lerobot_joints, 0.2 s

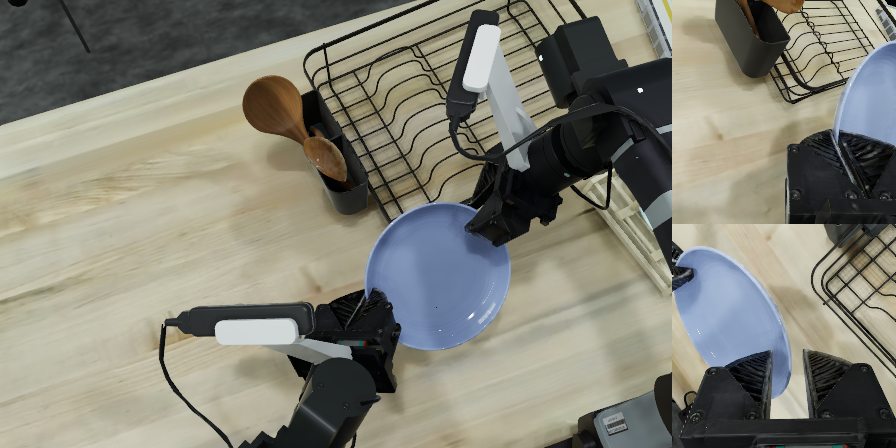R joints -2 91 95 -87 -29 -52, 294 -170 224, 12 48 -87, 80 -57 -20, 26. L joints -57 61 37 -2 -17 -36, 249 -29 194, 72 -55 -42, -39 -82 42, 3. Camera 37 83 1026, 34 -12 -93, -33 -94 0
{"right_j1.pos": -2.1, "right_j2.pos": 90.6, "right_j3.pos": 94.9, "right_j4.pos": -87.5, "right_j5.pos": -28.7, "right_j6.pos": -52.1, "right_grip.pos": 28, "left_j1.pos": -56.7, "left_j2.pos": 60.7, "left_j3.pos": 37.0, "left_j4.pos": -2.2, "left_j5.pos": -17.3, "left_j6.pos": -35.6, "left_grip.pos": 4}

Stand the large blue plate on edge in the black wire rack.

{"right_j1.pos": -2.3, "right_j2.pos": 89.6, "right_j3.pos": 93.2, "right_j4.pos": -86.7, "right_j5.pos": -27.6, "right_j6.pos": -51.8, "right_grip.pos": 17, "left_j1.pos": -56.7, "left_j2.pos": 60.7, "left_j3.pos": 37.0, "left_j4.pos": -2.2, "left_j5.pos": -17.3, "left_j6.pos": -35.6, "left_grip.pos": 0}
